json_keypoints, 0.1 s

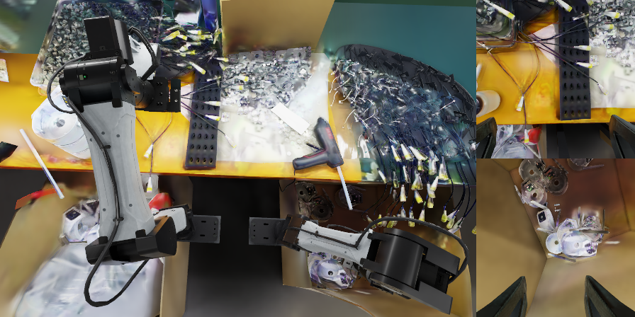R -56 -398 -106, 24 -8 -97, -34 -94 -1, 49. L 271 189 305, 45 -1 -89, 0 -100 1, 98. Camera -39 -12 829, 31 1 -95, 4 -100 0
{"right": {"points": [-85.0, -388.0, 9.8, -44.1, -365.3, -105.9, -67.2, -430.3, -106.3]}, "left": {"points": [217.0, 190.0, 412.4, 271.1, 130.4, 305.7, 270.6, 248.4, 304.7]}}

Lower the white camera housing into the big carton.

{"done": true}
